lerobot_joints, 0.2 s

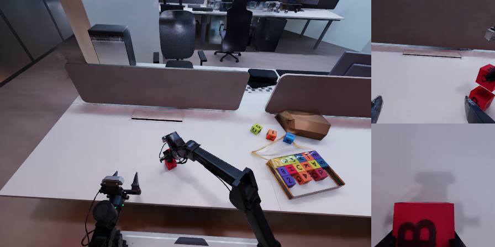R joints 48 131 117 -42 10 11, 408 110 111, 47 31 -83, 55 -83 0, 44. L joints 0 1 2 0 0 -4, 248 297 174, 100 -2 -4, -2 -100 7, 88. Camera -73 37 858, 69 1 -73, 5 -100 3
{"right_j1.pos": 47.9, "right_j2.pos": 131.0, "right_j3.pos": 116.9, "right_j4.pos": -42.0, "right_j5.pos": 9.8, "right_j6.pos": 11.1, "right_grip.pos": 50, "left_j1.pos": -0.4, "left_j2.pos": 1.2, "left_j3.pos": 1.7, "left_j4.pos": 0.3, "left_j5.pos": 0.1, "left_j6.pos": -3.7, "left_grip.pos": 100}

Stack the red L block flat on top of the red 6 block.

{"right_j1.pos": 48.8, "right_j2.pos": 131.3, "right_j3.pos": 115.4, "right_j4.pos": -40.3, "right_j5.pos": 10.3, "right_j6.pos": 11.8, "right_grip.pos": 0, "left_j1.pos": -0.4, "left_j2.pos": 1.2, "left_j3.pos": 1.7, "left_j4.pos": 0.3, "left_j5.pos": 0.1, "left_j6.pos": -3.7, "left_grip.pos": 100}
